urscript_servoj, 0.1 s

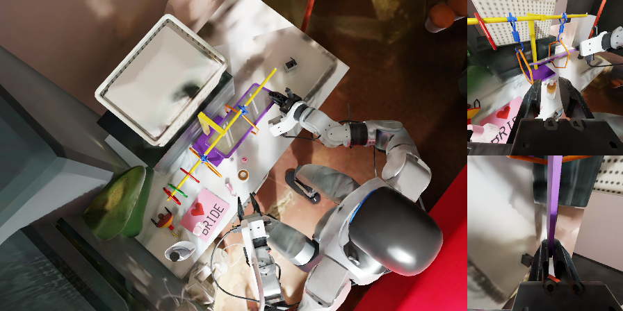R joints -19 -34 36 -12 -55 44 30, 356 -178 113, 85 -6 -52, 52 0 86, 5. L joints 21 63 -15 -39 -40 0 0, 234 101 168, 77 -59 -26, -60 -80 1, 24. Camera 246 141 1170, 8 -11 -99, -78 -63 0
servoj([-0.3295, -0.5985, 0.6251, -0.2036, -0.9610, 0.7603, 0.5170]) # right
rq_move(239) # right
servoj([0.3587, 1.0924, -0.2650, -0.6725, -0.7002, -0.0072, -0.0068]) # left
rq_move(180) # left

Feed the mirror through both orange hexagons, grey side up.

servoj([-0.3465, -0.5607, 0.6685, -0.2181, -1.0089, 0.8036, 0.5410]) # right
rq_move(255) # right
rq_move(181) # left
